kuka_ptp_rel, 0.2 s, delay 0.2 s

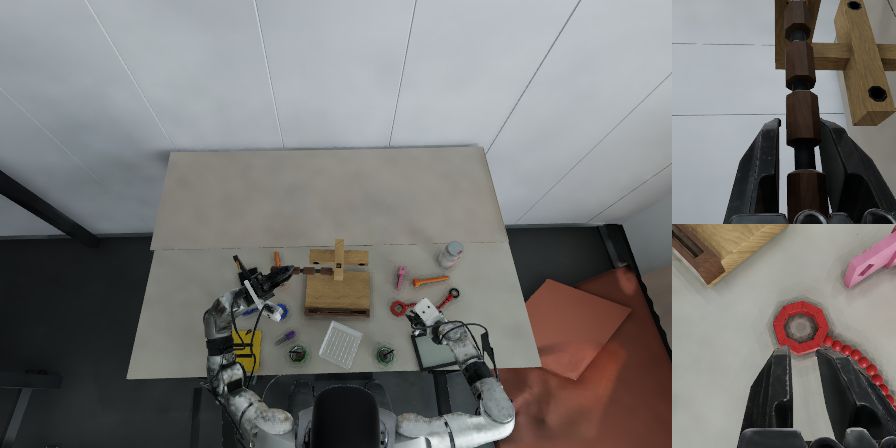R joints -44 -86 57 -2 68 12 26, 302 -198 56, 50 51 -70, 71 -70 -1, 14. L joints -47 53 2 26 7 -58 -42, 357 135 263, 58 -82 -1, -1 0 -100, 18. Camera 78 22 1104, 44 1 -90, 3 -100 1

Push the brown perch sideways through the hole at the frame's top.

R: GRIP(15.0)
L: PTP_REL {A1 0.23, A2 -0.48, A3 -0.15, A4 -2.15, A5 0.68, A6 1.92, A7 0.43}
L: GRIP(5.2)
